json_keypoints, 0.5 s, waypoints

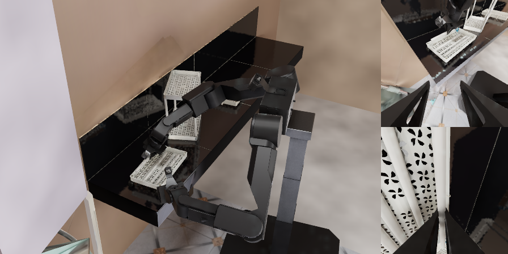R 683 50 72, 38 -5 -92, 92 -12 38, 9. L 482 322 151, 54 -65 -54, -77 -64 0, 59. Base. Camera -38 1552 1380, 27 -78 -56, -95 -32 0
{"right": {"points": [637.3, 55.2, 183.3, 669.2, 51.5, 66.7, 696.2, 47.8, 78.0]}, "left": {"points": [417.9, 399.5, 216.1, 451.9, 296.6, 151.0, 512.8, 347.6, 150.8]}, "base": [0.0, 0.0, 0.000]}

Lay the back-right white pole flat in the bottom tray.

{"right": {"points": [640.0, 57.0, 169.3, 676.3, 51.6, 54.6, 694.6, 49.1, 62.3]}, "left": {"points": [417.9, 399.5, 216.1, 451.6, 296.4, 151.0, 513.1, 347.8, 150.8]}, "base": [0.0, 0.0, 0.001]}
